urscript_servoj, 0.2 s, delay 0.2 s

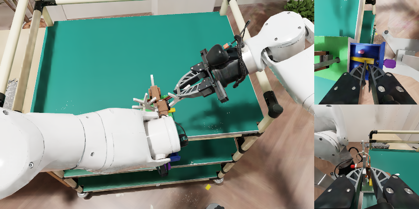R joints -14 -54 17 -51 46 2 84, 511 -79 240, -12 86 -50, 99 13 -2, 19. L joints -11 -87 47 -84 -95 39 1, 438 -23 21, 22 -6 -97, -96 -17 -20, 6. Camera 179 6 746, 51 -5 -86, -9 -100 1
servoj([-0.2524, -0.9446, 0.2977, -0.8889, 0.8035, 0.0435, 1.4686]) # right
rq_move(198) # right
servoj([-0.1961, -1.5211, 0.8159, -1.4747, -1.6541, 0.6761, 0.0099]) # left
rq_move(237) # left

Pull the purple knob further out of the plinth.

rq_move(200) # right
servoj([-0.1940, -1.5210, 0.8163, -1.4763, -1.6540, 0.6752, 0.0131]) # left
rq_move(255) # left
